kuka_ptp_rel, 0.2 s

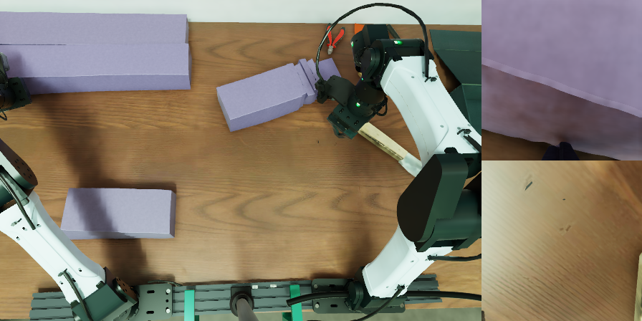R joints 3 113 94 -72 3 -42, 374 -250 122, -4 -7 -100, 68 -73 2, 71. L joints 33 143 112 -26 12 15, 512 569 25, 54 15 -83, 29 -96 1, 0. Camera 64 30 785, 32 -4 -95, -3 -100 4

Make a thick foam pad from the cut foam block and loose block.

R: PTP_REL {A1 -3.24, A2 2.26, A3 1.52, A4 -1.85, A5 2.29, A6 -3.63}
R: GRIP(72.1)
